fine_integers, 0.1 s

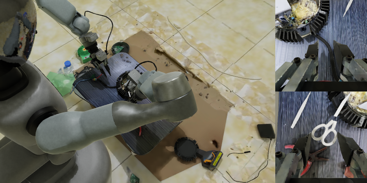R 387 -85 101, -1 36 -93, 100 6 1, 42. L 406 135 91, 1 -62 -78, -100 -1 0, 23. Camera -34 -574 1187, 37 40 -84, 73 -68 0
38686,-8487,10132,-19591,-20800,-3757,4248,40639,13491,9143,18502,-18201,6386,2331

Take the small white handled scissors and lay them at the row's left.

35049,-3977,9606,-16890,-22627,-3263,2600,38718,10003,9763,17370,-18455,6524,2440
